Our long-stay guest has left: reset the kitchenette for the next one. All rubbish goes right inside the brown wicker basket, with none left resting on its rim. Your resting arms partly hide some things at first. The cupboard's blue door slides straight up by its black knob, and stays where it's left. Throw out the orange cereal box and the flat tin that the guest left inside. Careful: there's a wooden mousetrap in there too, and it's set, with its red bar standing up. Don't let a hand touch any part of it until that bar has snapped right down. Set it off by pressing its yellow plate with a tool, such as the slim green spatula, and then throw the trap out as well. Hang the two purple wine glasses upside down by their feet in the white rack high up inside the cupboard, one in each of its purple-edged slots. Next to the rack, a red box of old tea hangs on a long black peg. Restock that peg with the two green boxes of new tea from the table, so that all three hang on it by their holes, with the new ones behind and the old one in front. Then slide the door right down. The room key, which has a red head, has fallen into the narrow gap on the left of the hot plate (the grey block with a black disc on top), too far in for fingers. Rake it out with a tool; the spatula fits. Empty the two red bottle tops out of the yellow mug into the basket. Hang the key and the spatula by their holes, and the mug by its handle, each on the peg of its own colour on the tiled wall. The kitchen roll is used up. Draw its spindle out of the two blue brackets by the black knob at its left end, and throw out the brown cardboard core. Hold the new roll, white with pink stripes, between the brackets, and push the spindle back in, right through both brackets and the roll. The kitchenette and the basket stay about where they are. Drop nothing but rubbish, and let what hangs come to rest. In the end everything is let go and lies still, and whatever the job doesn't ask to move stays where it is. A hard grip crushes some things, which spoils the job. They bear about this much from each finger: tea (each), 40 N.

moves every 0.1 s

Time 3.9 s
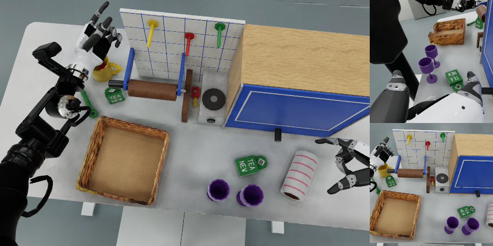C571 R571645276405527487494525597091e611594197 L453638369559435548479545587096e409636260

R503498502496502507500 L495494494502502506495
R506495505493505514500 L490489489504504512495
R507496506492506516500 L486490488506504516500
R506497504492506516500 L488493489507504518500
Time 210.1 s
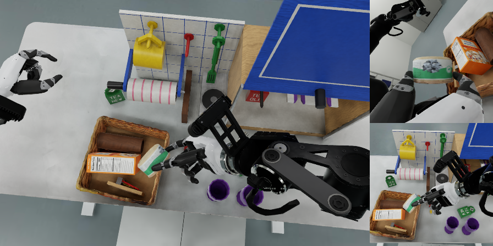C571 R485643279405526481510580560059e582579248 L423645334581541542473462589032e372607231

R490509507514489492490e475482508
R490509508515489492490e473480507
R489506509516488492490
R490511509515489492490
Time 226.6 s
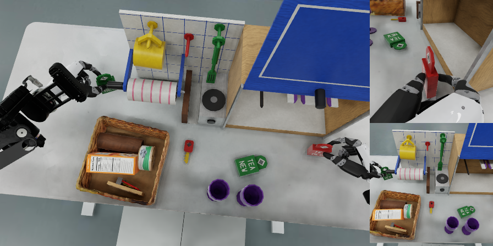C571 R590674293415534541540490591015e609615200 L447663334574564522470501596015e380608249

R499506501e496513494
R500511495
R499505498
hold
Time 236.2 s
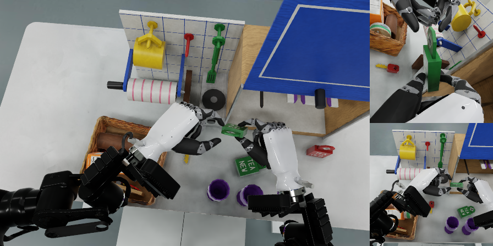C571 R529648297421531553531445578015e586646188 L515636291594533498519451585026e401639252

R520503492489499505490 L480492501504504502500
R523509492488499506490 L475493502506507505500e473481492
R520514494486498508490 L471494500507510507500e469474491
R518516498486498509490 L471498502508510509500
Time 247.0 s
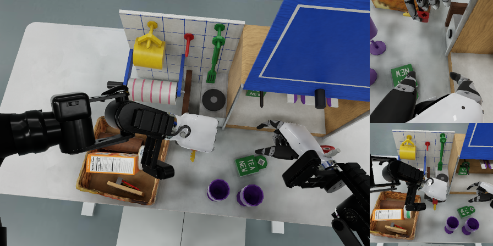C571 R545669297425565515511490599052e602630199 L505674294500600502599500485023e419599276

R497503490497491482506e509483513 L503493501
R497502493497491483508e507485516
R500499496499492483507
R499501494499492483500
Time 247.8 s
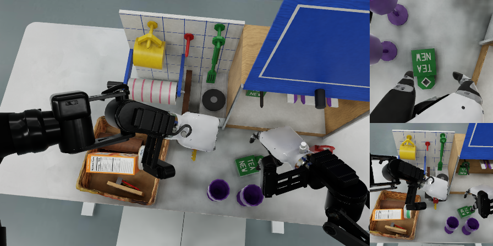C571 R543675288469595490482504598059e604623212 L506673294500600503599500485023e419598276

R494503495499493487500
R494502497500495491500
R495503497500496493500
R496503497500497495500
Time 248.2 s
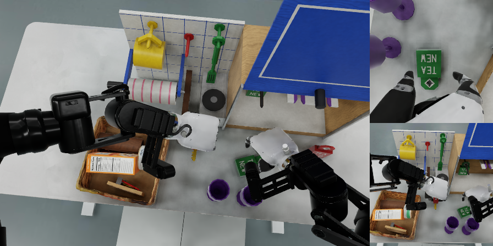C571 R542676286482598487477508597059e602624217 L506673294500600503599500485023e419598276

R497503497500498496500
R497503497500499497500
R497503497500498497500 Le502495500
R497504496499498496500e499496508 Le502495500
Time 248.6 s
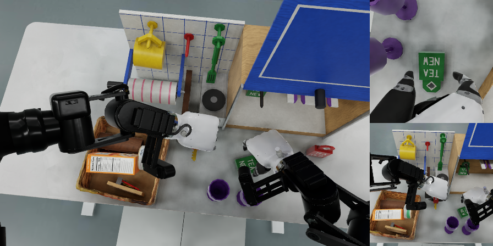C571 R541679284489598486475511596059e601625219 L506672294501600503599500485023e419597276

R498502498e500494507
R499497503
hold
hold
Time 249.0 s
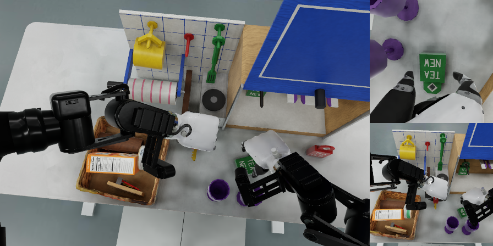C571 R540679284490599486474511596059e601624221 L506672294500600503599500485023e419597276

hold
hold
hold
R497507498
R494515497
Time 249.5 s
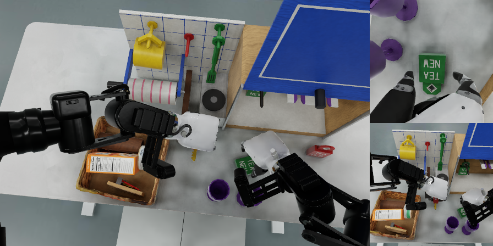C571 R540680284491599487474511596059e600624221 L506672294501600503599500485023e419597276

R494515496
R495511496
R497509497
R498508498
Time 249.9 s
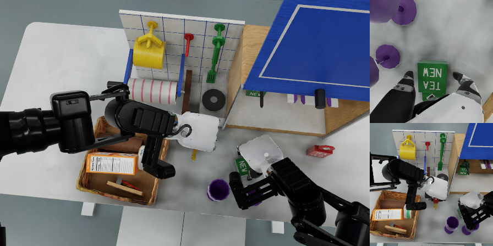C571 R538684283491599486474511596059e599627220 L506672294501600503599500485023e419597276

R497507498
R497507498
R498505498500500500460
R499503499500500500460
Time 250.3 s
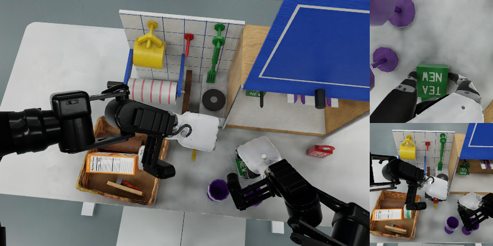C571 R538686283491599487474511596045e599628220 L506672294501600503599500485023e419597276

R500502499500500500460
R500501499499500500460
R500502498499500500460
R504491500e502499497
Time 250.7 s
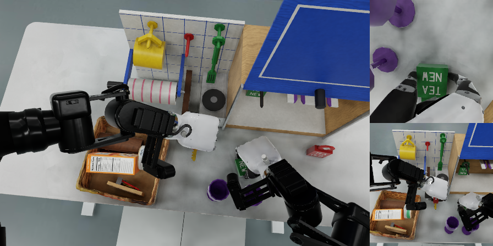C571 R538685283491599486474511596045e599627220 L506672294501600503599500485023e419597276

R509480502
R512474504
R515471506
R510482505
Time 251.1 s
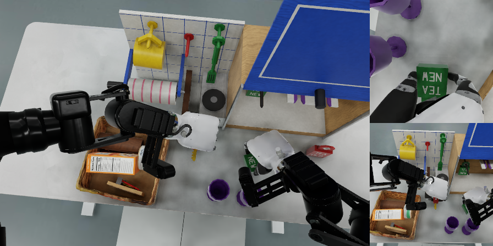C571 R542676284490598486474511596045e601624220 L506672294501600503599500485023e419597276

R504494503
hold
Re502495501
R499496504501500505490 L499486496496497498490
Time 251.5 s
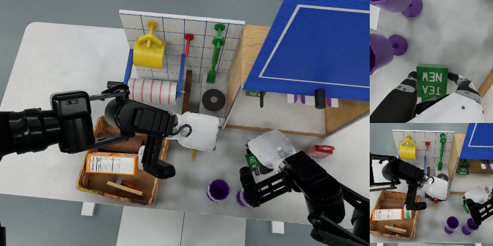C571 R542675284489598486474511596045e602622219 L506672294501600501599499486023e419596276

R499490510502502509490 L499472491492494495490
R500492508501503512490 L498465493488493494490
R498492506500504514490 L497467493484493494490
R502491505499506515490 L497471497484492495490
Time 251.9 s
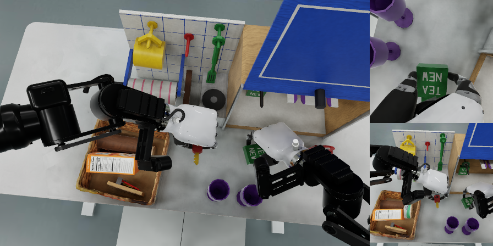C571 R540670288469595489477503597045e604620215 L506659289510598481599490496023e414594274

R501489505499507516490 L497475498484492496490
R504489503498508516490 L497478499483493497490
R504489501497508517490 L497480500483493497490
R506490500497509517490 L498483501483493497490
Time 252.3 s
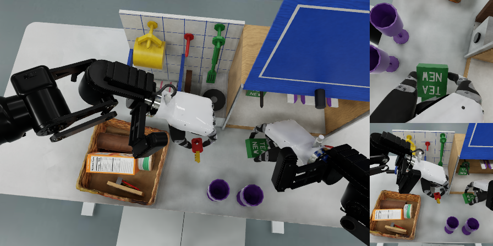C571 R541664290448585492485500599045e606619210 L505650288516591461599486508023e412593274

R506489500497509517490 L498485500482493497490
R507490498497509517490 L498486500482492497490
R508490497497509517490 L498487499483493496490
R508491496496508517490 L497488500483493496490
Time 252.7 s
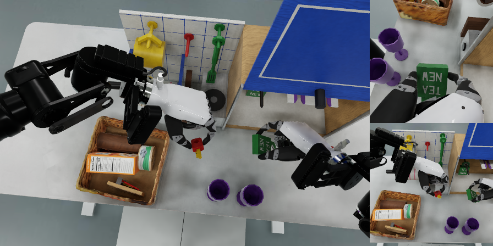C571 R543657290425566499499501600045e608618202 L505643287526574438596485523023e412596274

R508492496495508517490 L497489501482492497490
R509492497495508517490 L498489501482492497490
R509491496496508517490 L498490501483492497490
R509491496496508517490 L497491502483492497490
